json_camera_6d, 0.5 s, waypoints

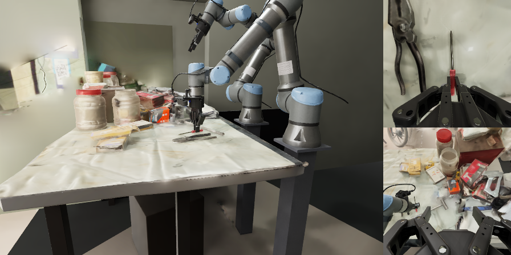R -5 -448 1241, -49 87 10, -20 -22 95, 88. L 25 11 1076, 1 97 25, -47 -21 86, 12. Camera 289, 0 -97 -24
{"right": {"position": [-0.005, -0.448, 1.241], "rotation": [-0.851, -0.444, -0.281, -0.198, -0.224, 0.954], "gripper": 0.088}, "left": {"position": [0.025, 0.011, 1.076], "rotation": [-0.882, 0.121, -0.454, -0.470, -0.214, 0.856], "gripper": 0.012}}

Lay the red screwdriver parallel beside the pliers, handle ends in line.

{"right": {"position": [-0.005, -0.448, 1.241], "rotation": [-0.851, -0.444, -0.281, -0.198, -0.224, 0.954], "gripper": 0.088}, "left": {"position": [0.025, 0.011, 1.076], "rotation": [-0.882, 0.122, -0.455, -0.471, -0.214, 0.856], "gripper": 0.053}}
